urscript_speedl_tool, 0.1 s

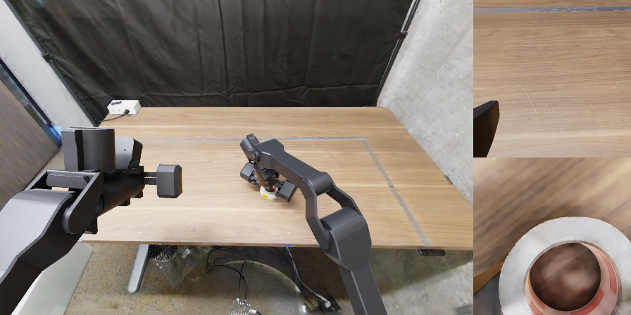R 108 623 443, 22 95 23, 80 -4 -60, 65. L -200 372 311, 8 62 78, 100 -4 -8, 78. Camera 641, -1 72 69, 100 2 0

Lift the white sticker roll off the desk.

speedl(in_tool([-0.001, -0.007, -0.009, 0.00, 0.00, 0.00]), a=5) # right
rq_move(103) # right
speedl(in_tool([-0.126, 0.188, 0.089, -0.41, 0.38, 0.26]), a=5) # left
rq_move(64) # left
